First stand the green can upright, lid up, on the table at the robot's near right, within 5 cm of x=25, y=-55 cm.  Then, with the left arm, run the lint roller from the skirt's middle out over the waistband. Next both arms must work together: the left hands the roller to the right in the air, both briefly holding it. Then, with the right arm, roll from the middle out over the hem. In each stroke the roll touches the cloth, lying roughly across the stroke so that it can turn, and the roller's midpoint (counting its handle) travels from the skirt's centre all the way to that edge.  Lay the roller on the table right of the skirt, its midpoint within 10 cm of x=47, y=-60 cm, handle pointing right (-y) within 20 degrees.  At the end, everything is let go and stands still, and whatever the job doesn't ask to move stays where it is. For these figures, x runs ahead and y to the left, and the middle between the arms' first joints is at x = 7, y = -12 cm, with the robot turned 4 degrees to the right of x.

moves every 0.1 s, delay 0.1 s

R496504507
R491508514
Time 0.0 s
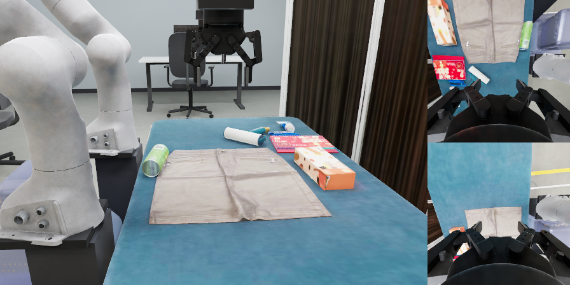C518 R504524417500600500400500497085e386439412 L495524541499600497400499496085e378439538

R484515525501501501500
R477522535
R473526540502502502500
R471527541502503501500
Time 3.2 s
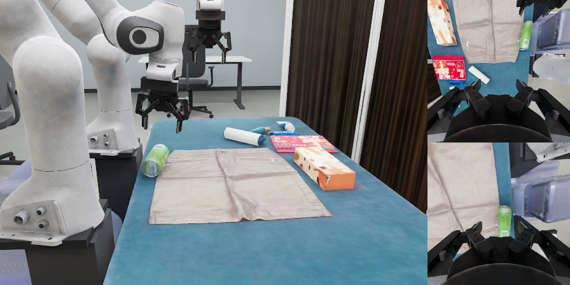C518 R462566482489599508401489504085e397434414 L495524541499600497400499496085e378439538

R489517513
R491514512501502502500
R492512511501503502500
R492511511501503502500
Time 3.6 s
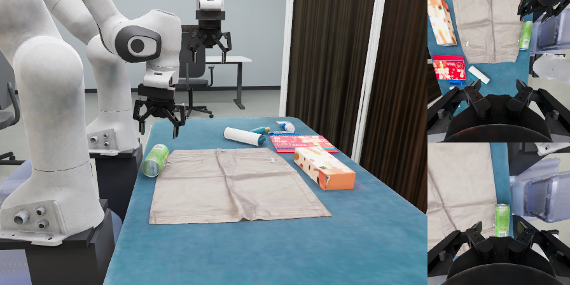C518 R459571485488599508401488504085e403433417 L495524541499600497400499496085e378439538

R491511511
R491511510
R491511510
R493509508
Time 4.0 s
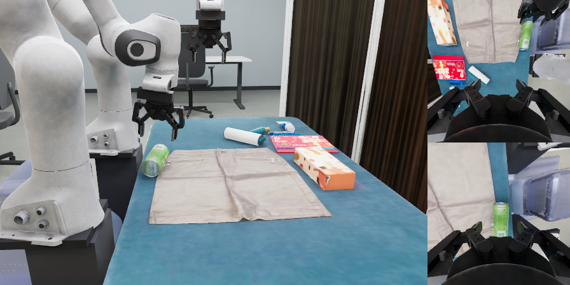C518 R458573486487599509401487505085e406433419 L495524541499600497400499496085e378439538

R494506507
R496504506
R496503505
R496503505
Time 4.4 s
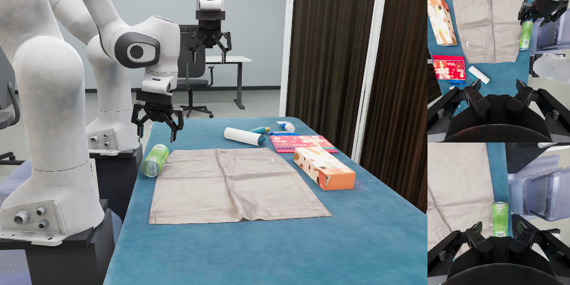C518 R457574487487599509401486505085e408432420 L495524541499600497400499496085e378439538

R496503504
R496503504
R496503504
R496503504
R496503504
R497503504
R498502503
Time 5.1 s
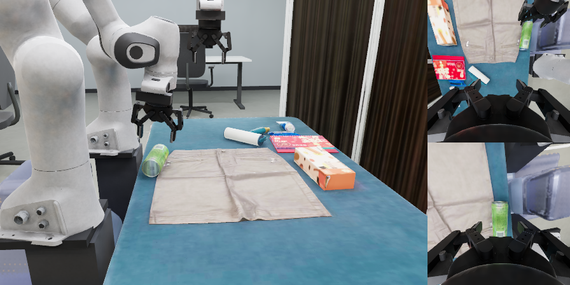C518 R457574488487599509401486506085e408432420 L495524541499600497400499496085e378439538

R499502502
hold
hold
hold
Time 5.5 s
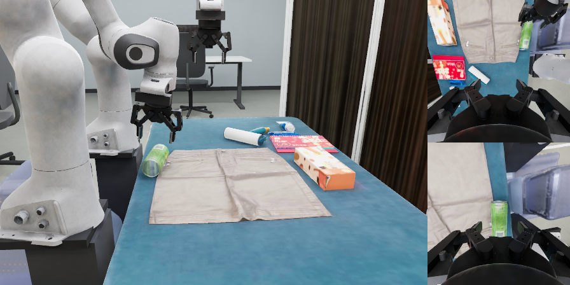C518 R456575488487599509401486506085e409432421 L495524541499600497400499496085e378439538

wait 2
R500505502
R500510504
R498522506
R497533508
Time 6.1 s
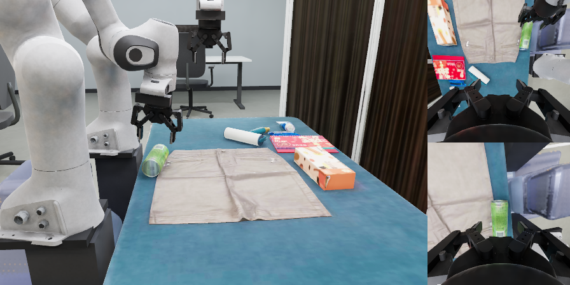C518 R457576489488599510401487506085e411432422 L495524541499600497400499496085e378439538

R495541507
R494545507
R495541506
R496535505
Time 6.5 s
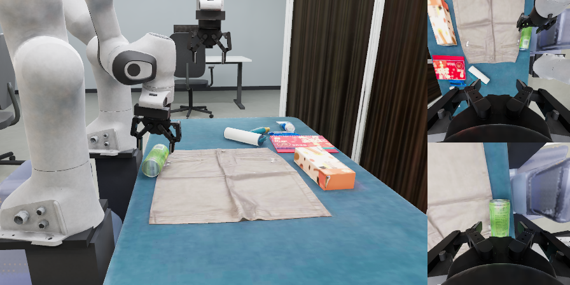C518 R455586491489599510401488507085e423433430 L495524541499600497400499496085e378439538

R498525505
R501517504
R503509502500499501460
R505505501500499500460
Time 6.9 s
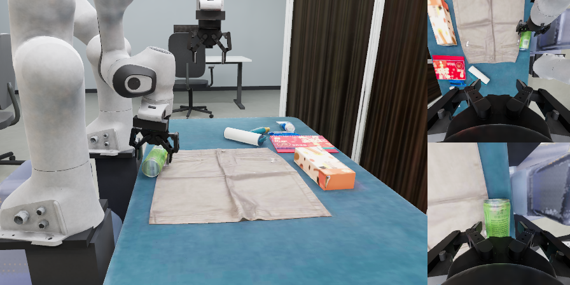C518 R453593492487599510401486507084e434435437 L495524541499600497400499496085e378439538

R506502499500499500460
R506501498500499500460
R506501498499498500460
R506501497499498500460
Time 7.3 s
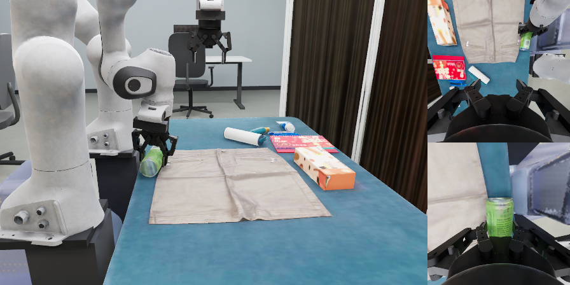C518 R453594493487599510401486507055e436436438 L495524541499600497400499496085e378439538

R505501497499499500460
R505501497499499500460
R505501497499499500460
R505501497
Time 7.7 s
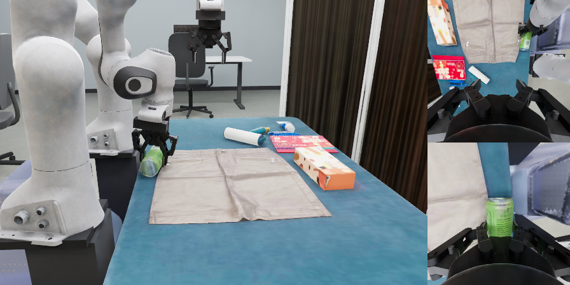C518 R453594493487599510401486507054e436436438 L495524541499600497400499496085e378439538

R505501497
R505501497
R505501497
R505501497
R504501497
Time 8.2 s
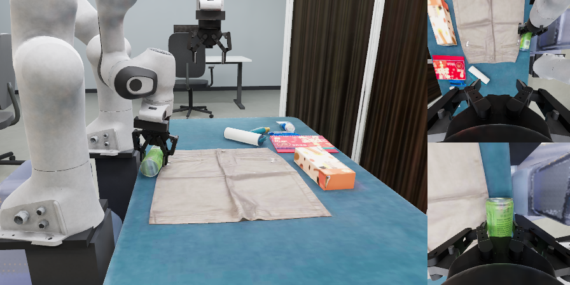C518 R453594493487599510401487506054e436436438 L495524541499600497400499496085e378439538

R505497497
R505493497
R507482497
R509471498
R511460498
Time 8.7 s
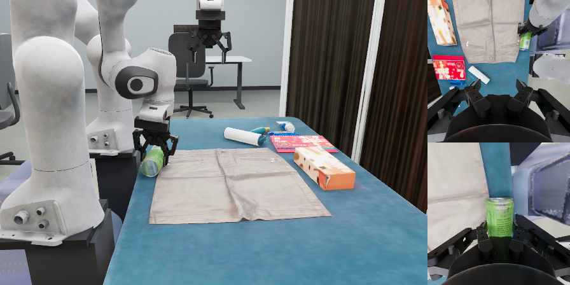C518 R454593493487599509401486506054e435436437 L495524541499600497400499496085e378439538

R512452499
R511456498
R508462497
R505473496
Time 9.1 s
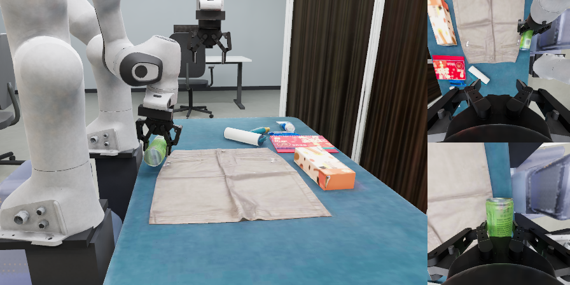C518 R456585493486599509401486506054e426433431 L495524541499600497400499496085e378439538

R502481495
R501487494
R500490494
R500491494
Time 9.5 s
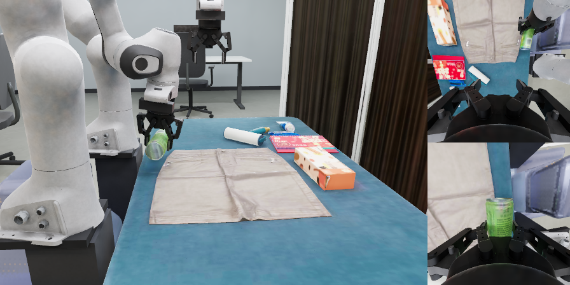C518 R457581494487599509401487506054e421432428 L495524541499600497400499496085e378439538

R500491494
R500491495
R501492495
R502493496
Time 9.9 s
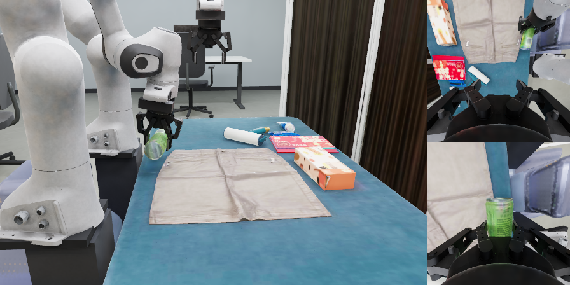C518 R457581493486599509401486507054e420432428 L495524541499600497400499496085e378439538

R501495497
R501496497
R501497498
R501497498
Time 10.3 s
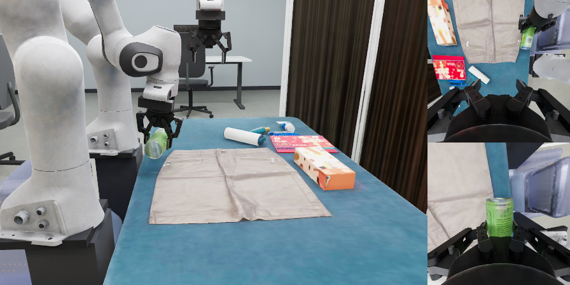C518 R457580493487599509401486507054e418432427 L495524541499600497400499496085e378439538

R501497498
R501497498
R501497498
R501497499
R501497499
R501498499
hold
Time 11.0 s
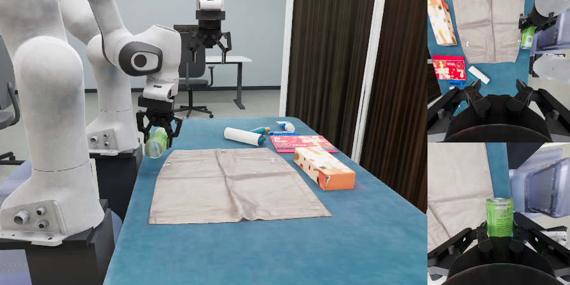C518 R457579492487599509401486507054e418432426 L495524541499600497400499496085e378439538

hold
hold
hold
R504497495499500501490
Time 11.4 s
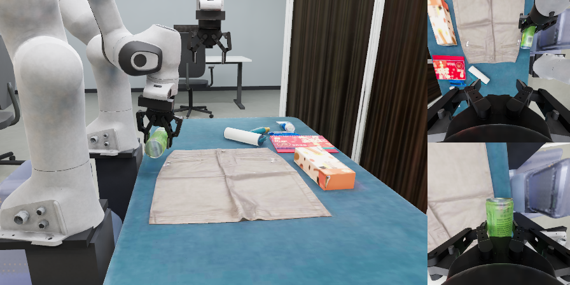C518 R457579492487599509401486507054e417432426 L495524541499600497400499496085e378439538

R507494491496501502490
R516488481492503503490
R524483474488504504490
R526482476488504504490
